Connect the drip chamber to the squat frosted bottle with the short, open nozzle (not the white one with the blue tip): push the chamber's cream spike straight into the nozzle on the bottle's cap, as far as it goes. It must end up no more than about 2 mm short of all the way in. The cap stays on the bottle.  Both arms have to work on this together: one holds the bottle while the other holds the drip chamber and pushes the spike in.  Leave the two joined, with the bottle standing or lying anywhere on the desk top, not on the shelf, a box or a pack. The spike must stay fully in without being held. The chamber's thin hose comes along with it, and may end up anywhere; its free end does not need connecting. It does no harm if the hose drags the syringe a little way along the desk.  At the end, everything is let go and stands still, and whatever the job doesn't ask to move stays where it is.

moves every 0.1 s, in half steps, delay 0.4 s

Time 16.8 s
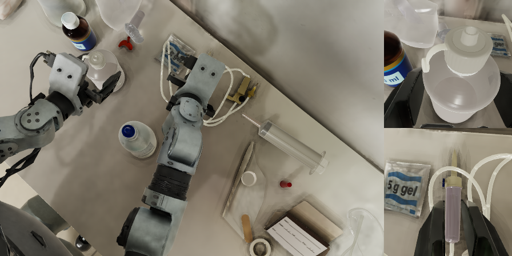C581 R496685307515572568587524457014e478641235 L452669309552543574582499443059e392657253

L498490507
L498492507
L500494506
L500494506
L501496504
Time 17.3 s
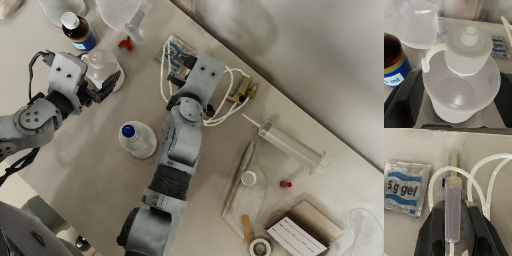C581 R496685307515572568587524457014e478641235 L452668309552543574582499443059e392657253

hold
hold
hold
hold
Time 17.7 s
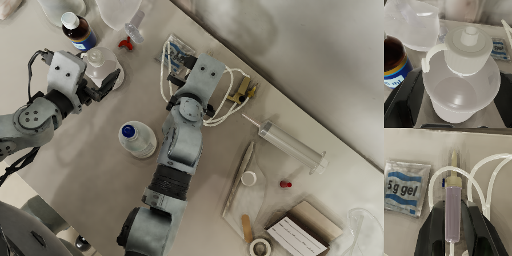C581 R496685307515572568587524457014e478641234 L452667310552542575583499444059e392657253

R500492497496496498490 L500494500
R500484497492490497490 L500486500501500502490
R499466493483480493490 L503464503504500502490
R501448492479474492490 L508446506508500503490
R500434479472466490490 L513436512511500504490
R496424471469462490490 L515434517511500506490
